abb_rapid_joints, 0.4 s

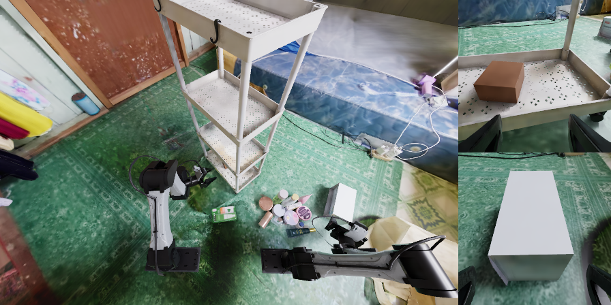R joints -86 138 30 68 -48 -33, 146 -558 118, 77 -46 -44, -50 -86 1, 98. L joints 4 147 48 69 63 26, 401 110 131, 46 -86 -23, -88 -47 3, 59. Camera 56 -4 927, 53 2 -85, 1 -100 -1
T_ROB_R: MoveAbsJ [-86.2,138.3,29.7,67.7,-48.0,-33.2], vmax, fine, tool0;
T_ROB_R: g_MoveTo 97.8;
T_ROB_L: MoveAbsJ [4.2,147.5,48.0,69.3,63.1,25.8], vmax, fine, tool0;
T_ROB_L: g_MoveTo 58.8;

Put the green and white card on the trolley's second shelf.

T_ROB_L: MoveAbsJ [7.6,137.7,38.2,56.3,66.5,45.3], vmax, fine, tool0;
T_ROB_L: g_MoveTo 58.4;
